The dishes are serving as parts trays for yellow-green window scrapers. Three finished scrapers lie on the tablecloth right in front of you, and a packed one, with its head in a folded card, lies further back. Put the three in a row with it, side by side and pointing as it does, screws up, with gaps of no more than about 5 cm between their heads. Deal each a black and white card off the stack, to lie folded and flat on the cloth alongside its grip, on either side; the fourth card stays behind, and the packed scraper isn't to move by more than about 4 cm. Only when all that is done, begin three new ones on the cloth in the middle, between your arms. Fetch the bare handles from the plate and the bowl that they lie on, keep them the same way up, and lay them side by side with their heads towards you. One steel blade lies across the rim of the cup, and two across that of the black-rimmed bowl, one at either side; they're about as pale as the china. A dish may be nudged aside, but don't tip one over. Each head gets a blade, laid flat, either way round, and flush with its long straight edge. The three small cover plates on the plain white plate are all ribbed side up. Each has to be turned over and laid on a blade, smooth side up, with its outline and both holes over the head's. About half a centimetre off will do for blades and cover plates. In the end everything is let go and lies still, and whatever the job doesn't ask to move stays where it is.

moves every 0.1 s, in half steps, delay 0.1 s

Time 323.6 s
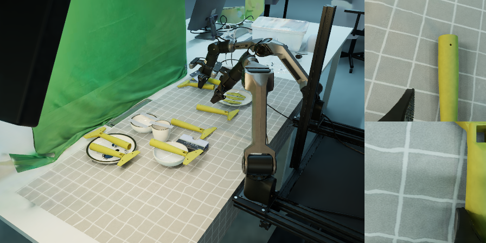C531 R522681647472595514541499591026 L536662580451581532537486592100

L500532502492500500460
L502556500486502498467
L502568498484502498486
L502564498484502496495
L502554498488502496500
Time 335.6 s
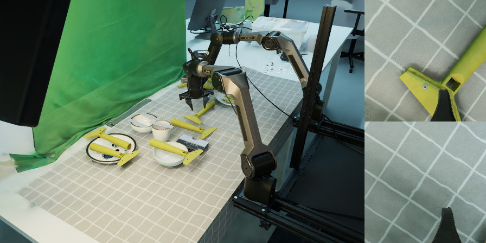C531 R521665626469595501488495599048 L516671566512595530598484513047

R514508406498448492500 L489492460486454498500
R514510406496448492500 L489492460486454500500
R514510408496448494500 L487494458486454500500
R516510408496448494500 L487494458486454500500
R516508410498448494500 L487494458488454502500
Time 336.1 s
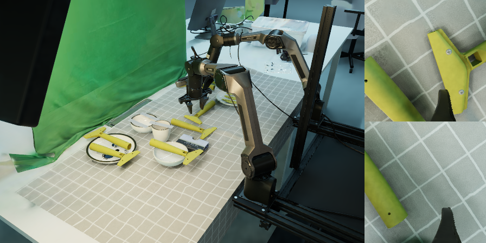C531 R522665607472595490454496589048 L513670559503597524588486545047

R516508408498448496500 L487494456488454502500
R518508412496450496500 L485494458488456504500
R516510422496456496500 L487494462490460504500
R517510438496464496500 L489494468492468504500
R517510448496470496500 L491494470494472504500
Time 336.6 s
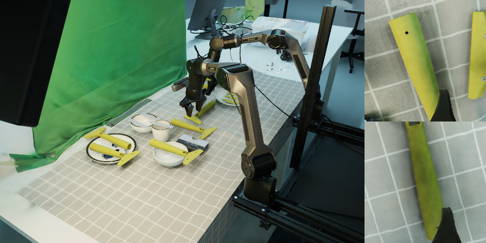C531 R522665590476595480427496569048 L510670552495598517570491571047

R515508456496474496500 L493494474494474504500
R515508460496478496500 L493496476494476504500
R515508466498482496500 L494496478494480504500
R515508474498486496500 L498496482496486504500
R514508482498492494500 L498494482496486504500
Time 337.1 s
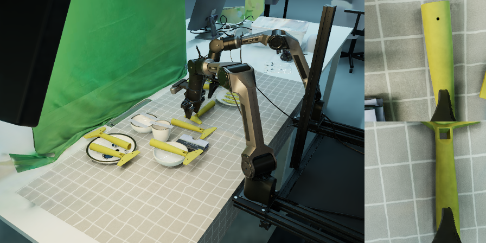C531 R523665585478595477420495560048 L509670549492599514559493580047

R514508490498494494500 L496494480496484504500
R514508492498496494500 L496494478496482504500
R512508494498498494500 L493494476496480504500
R512508494498498494500 L496496482496486504500
R512508494498498494500 L498496486496492504500
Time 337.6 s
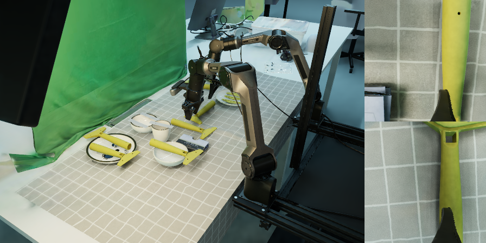C531 R523665584478595477419495559048 L508669546488599512549495587047

R512508494498498494500 L498496490
R512508494498498494500 L500494492
R512508494498498494500 L502494492
R510506494 L502494494
R508506496 L502494494
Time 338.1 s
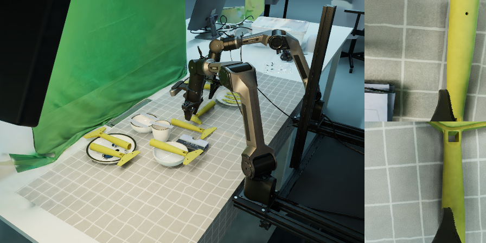C531 R524665584480595477419497558048 L507669546488599511548496588047

R506506498 L502494494
R504504498 L500494494
R504504500 L502494494
R504504500 L502494494
R504504500 L500494494
R504504500 L500494494
R504504498 L500494494
R502504498 L502494494
L502494494
L502496496
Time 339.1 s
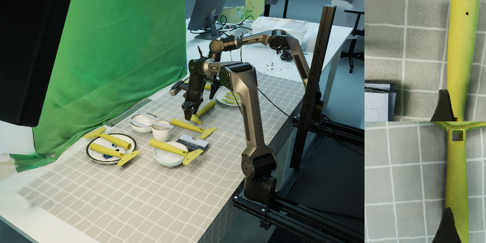C531 R524666583480595476419498558048 L507669545488599511548496588047

L502498496
L502498496
L502498496
L502498496
L500498494
L500498496
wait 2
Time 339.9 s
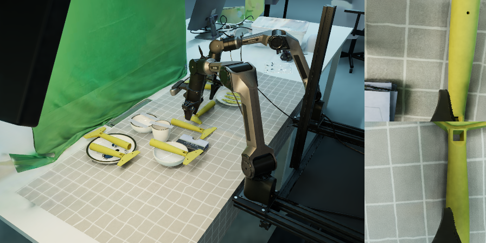C531 R525666583481595476419498558049 L508669545487599510548497588049

hold
R504520500498500500505 L502518498498500498505
R506538498498500500505 L502536500496500496505
R502548500 L502548500
R494546502 L500554502
R492540504 L500552506498500498500
R492532504 L498542508
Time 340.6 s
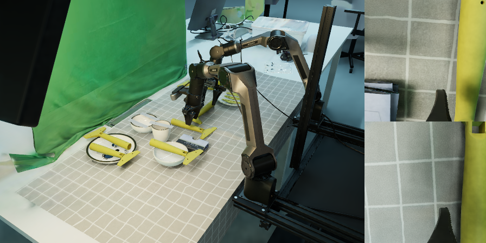C531 R527674582483595474418501557052 L508676544489599507548499588052

R492526506 L498534506
R492522506 L498530506
R490520504 L498528506
R490518504 L498528506
R492518504 L498528506
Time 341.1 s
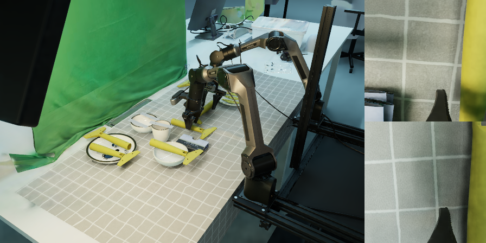C531 R527679582483595474418500558052 L508680544489599507548499588052

R492518506 L498528506
R492514504 L498524506
R492508504 L498518506
R492504504 L498512506
R492502504 L498510504
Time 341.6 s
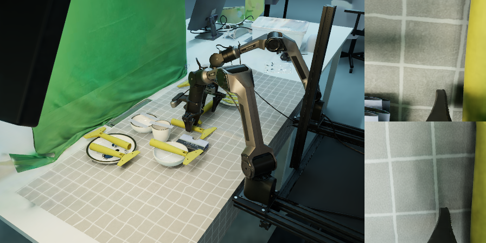C531 R527681582482595474418500558052 L508682544489599507548499588052

R492502504 L498510504
R494502504 L498510504
R496500502 L498510504
L498510504
L498510504
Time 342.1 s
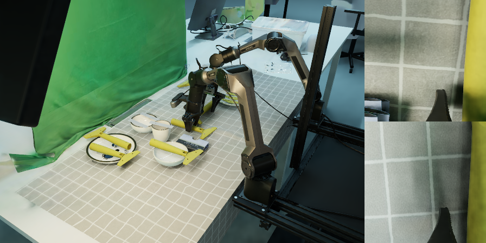C531 R526681582481595475419499558052 L508683544489599507548499588052

L500508502
L500504502
hold
hold
R500498502500500500463 L500500502500500500464
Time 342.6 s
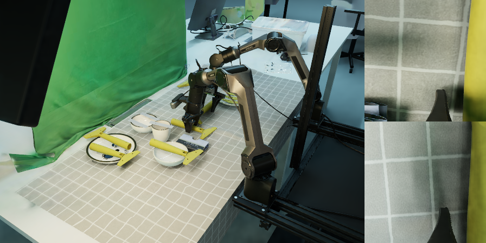C531 R526681582481595475419499558052 L508683544489599507548499588052

R500498500500500500463 L500500500500500500464
R500498500500500500478 L500500500500500500477
R500498500500500500489 L500500502500500500492
R500500500500500500489 L500500502500500500492
R500500500500500500489 L500500502500500500492
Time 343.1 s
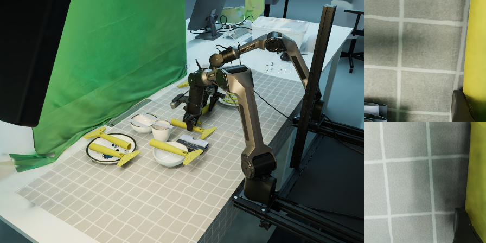C531 R526681583481595475419499559027 L508683545489599507548499588024

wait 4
R500480502500506498490 L500480500
R498462502502510498490 L500460500
R492452512502526498490 L502444500502508500490
R487446522504538500490 L504432500504518502490
R481452532506546500490 L508434502506532502490
R479460540506548500490 L514442502508542504490
R475468547504548500490 L522454504506546502490
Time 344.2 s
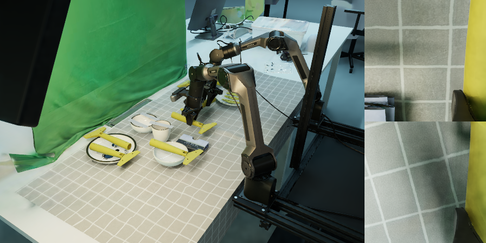C531 R522674587477596483438499579027 L508674545489599510562499578024

R475472549504548500490 L530464501506548502490
R473478551502550500490 L536474499502548500490
R475486559502552500490 L540480499502548500490
R475490563502552500490 L542482503504548502490
R473490563502550500490 L544484503504548502490
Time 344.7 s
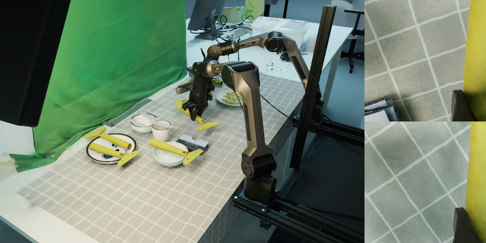C531 R517672595472596492465498594027 L514671545492599513582500557024

R473492561502550502490 L544486505504550502490
R473492561500550502490 L542488507504550502490
R475494559500552504490 L540494507504548500490
R475496559500552504490 L538496505504548500490
R477500557500552504490 L534502505502548500490
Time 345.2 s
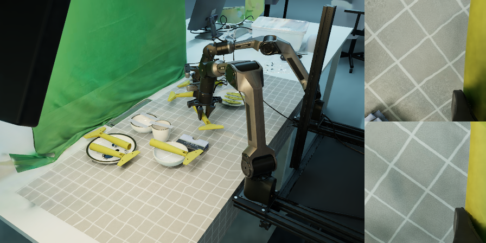C531 R510673607470595502503499600027 L523672545496599514597500522024

R477502557500552504490 L532504505502548500490
R481508550500552504490 L528510505502548500490
R485512546500552502490 L526518503500548500490
R491518536500542500490 L520528502498548498490
R495520526500530500490 L516532500498542498490
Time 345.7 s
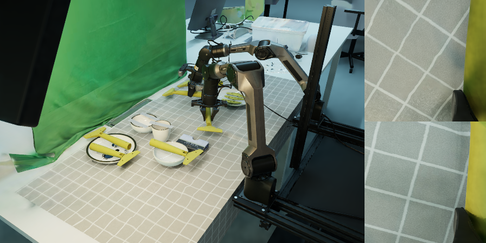C531 R507678614471595511536500593027 L527676546501599513599501489024

R500514518502518500490 L512526500498532498490
R498506514502510500490 L508522500500522498490
R496500512504504502490 L506518502500516498490
R496500510 L506516502500512498490
R496500510 L506514500500510496490
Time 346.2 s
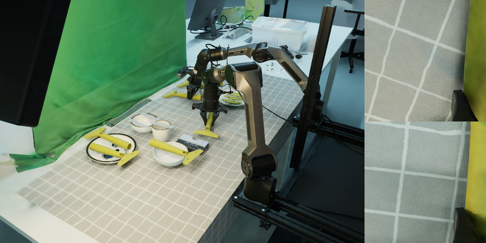C531 R507681615473596511540500592027 L528681546503599511597500475024

R496498510 L506514500502506496490
R498498510 L506516500
R500498508 L504512500
R500498508 L502506500
R500498510
